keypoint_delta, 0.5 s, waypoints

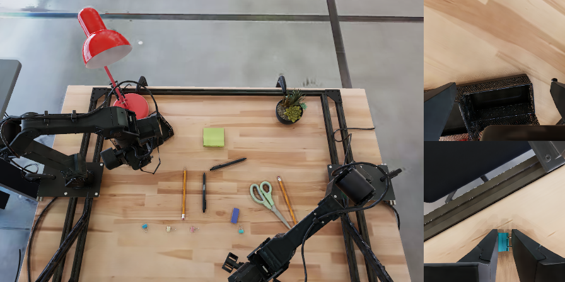R 101 1014 -21, -20 92 -34, -87 -1 49, 11. L -244 917 363, 1 100 1, -87 1 -49, 79. Camera 1029, 0 91 41, 100 0 0

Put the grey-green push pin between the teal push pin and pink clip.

R499486501491500508510500497 L500500500496500498504500502
